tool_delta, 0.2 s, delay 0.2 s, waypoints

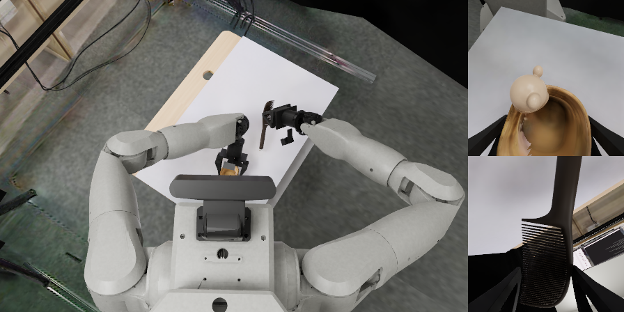R 135 1276 613, -61 62 50, -79 -41 -46, 54. L -17 1394 405, -18 71 -68, -97 -1 24, 76. Camera 1445, 0 94 33, 100 0 0

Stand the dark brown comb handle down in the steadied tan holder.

R501501501500500500488 L501496499501500500459
